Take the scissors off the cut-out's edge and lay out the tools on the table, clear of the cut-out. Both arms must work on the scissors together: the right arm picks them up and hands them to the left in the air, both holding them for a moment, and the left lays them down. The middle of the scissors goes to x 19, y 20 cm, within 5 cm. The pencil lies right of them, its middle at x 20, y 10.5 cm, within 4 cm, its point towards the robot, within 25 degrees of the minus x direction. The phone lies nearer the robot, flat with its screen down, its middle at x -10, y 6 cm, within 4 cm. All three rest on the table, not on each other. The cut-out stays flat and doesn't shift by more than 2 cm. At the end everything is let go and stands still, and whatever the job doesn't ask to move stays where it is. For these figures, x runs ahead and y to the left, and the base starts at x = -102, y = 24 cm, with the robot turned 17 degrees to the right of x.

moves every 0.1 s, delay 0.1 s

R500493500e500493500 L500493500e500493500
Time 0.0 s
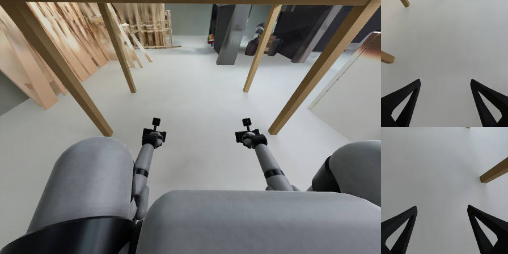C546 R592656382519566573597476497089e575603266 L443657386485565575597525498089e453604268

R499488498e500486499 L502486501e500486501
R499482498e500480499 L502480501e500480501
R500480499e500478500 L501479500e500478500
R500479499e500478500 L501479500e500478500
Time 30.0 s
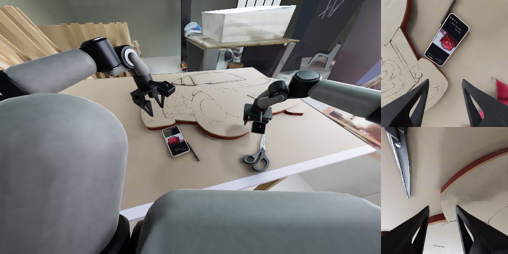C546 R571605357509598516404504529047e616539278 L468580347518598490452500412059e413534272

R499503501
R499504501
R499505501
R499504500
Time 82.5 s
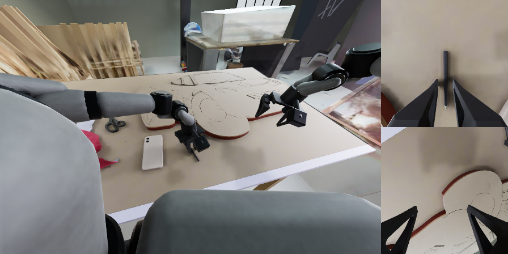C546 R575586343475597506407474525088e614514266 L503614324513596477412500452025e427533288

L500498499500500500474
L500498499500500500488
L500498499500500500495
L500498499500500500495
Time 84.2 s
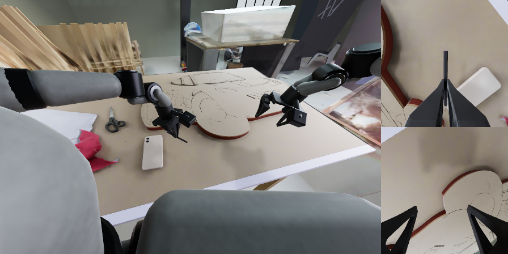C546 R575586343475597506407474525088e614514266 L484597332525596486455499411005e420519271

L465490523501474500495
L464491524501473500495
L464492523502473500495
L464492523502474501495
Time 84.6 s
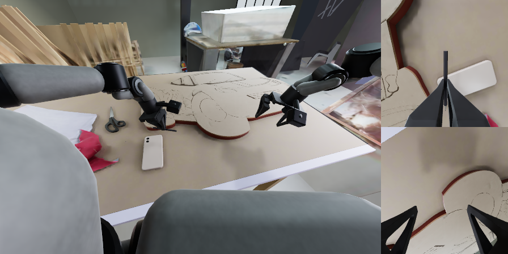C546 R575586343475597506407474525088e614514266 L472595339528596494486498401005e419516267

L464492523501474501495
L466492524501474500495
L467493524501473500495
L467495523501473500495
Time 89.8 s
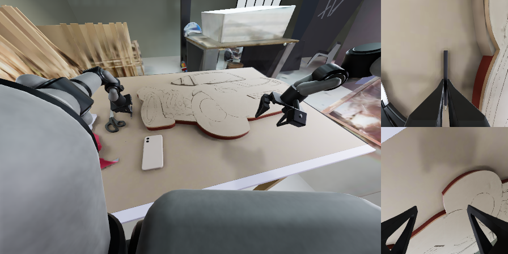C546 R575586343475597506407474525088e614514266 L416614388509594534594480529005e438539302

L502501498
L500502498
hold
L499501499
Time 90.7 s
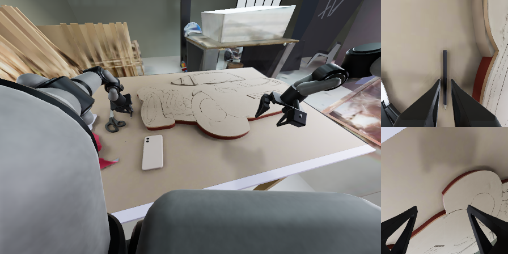C546 R575586343475597506407474525088e614514266 L416614389510594534594480529019e438539302

L501502498
hold
L499497497
L499493495
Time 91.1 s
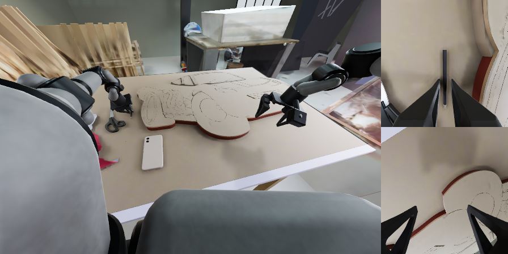C546 R575586343475597506407474525088e614514266 L417614388511593534593478529020e437538301

L499483490
L497472488
L492463480502505502500
L492456475504510502500
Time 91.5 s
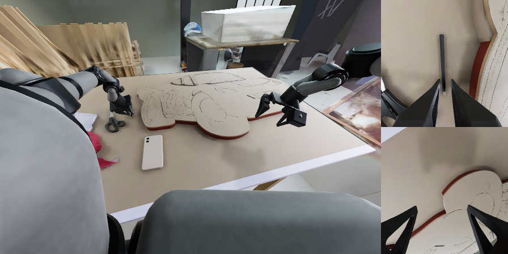C546 R575586343475597506407474525088e614514266 L419608382514594531594478526020e432533294

L493459463502515502500
L495463458502518500500e478464454
L497467456501520501500
L498469457501520501500
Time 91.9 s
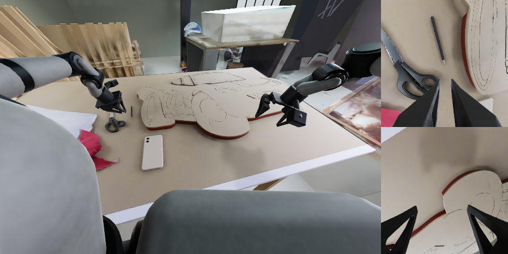C546 R575586343475597506407474525088e614514266 L419596365521594527598478501020e423522279

L500473466501517501500
L499479471501514501500
L499486481501509500500
L499490489501505500500
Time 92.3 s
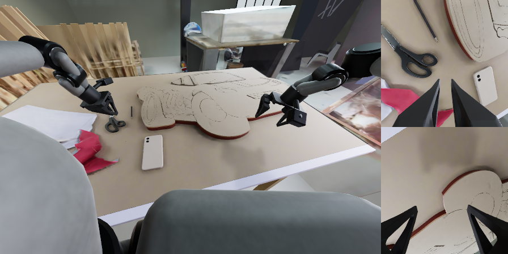C546 R575586343475597506407474525088e614514266 L419589354525594523596479482020e419515268

L499493497501503501500
L502495500
L502496501
L502497501
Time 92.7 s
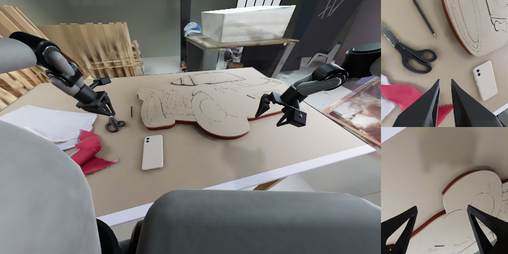C546 R575586343475597506407474525088e614514266 L419588352526594522596479480020e419513265

L502497501
L501497501
L500498501
hold
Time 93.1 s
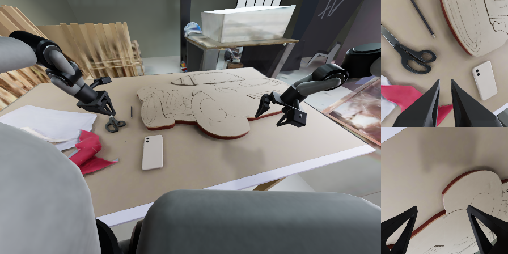C546 R575586343475597506407474525088e614514266 L419587352526594523595479479020e419513265

hold
hold
hold
hold
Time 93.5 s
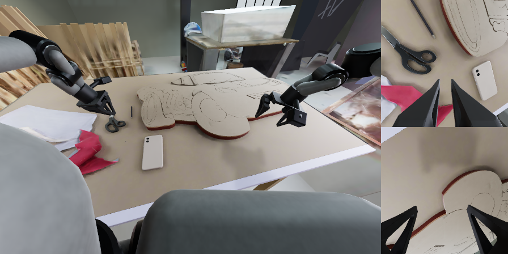C546 R575586343475597506407474525088e614514266 L419587352526594523595479479020e419513265

hold
hold
hold
hold
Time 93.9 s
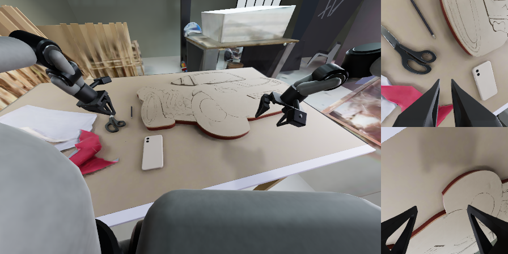C546 R575586343475597506407474525088e614514266 L419587352526594523595479478020e419513265

hold
hold
hold
hold
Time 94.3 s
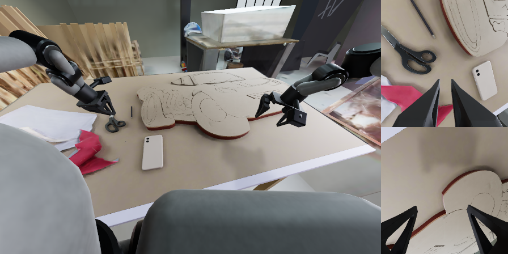C546 R575586343475597506407474525088e614514266 L419587352526594523595479478020e419513265

done
